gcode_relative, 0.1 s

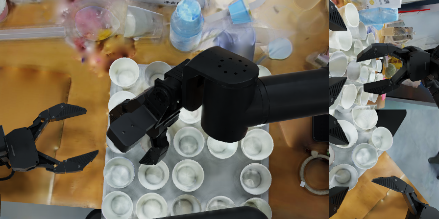R 267 75 113, -26 39 -88, 83 55 0, 80. L 306 149 110, 16 -96 -24, -99 -17 0, 85. Camera 155 19 1060, 18 -3 -98, -15 -99 0

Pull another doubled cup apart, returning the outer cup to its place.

T1 G91 G1 X-9.3 Y-12.0 Z-0.6 A0.0 B0.0 C0.0 S81.6
T2 G91 G1 X-11.7 Y-10.6 Z0.5 A0.0 B0.0 C0.0 S86.0
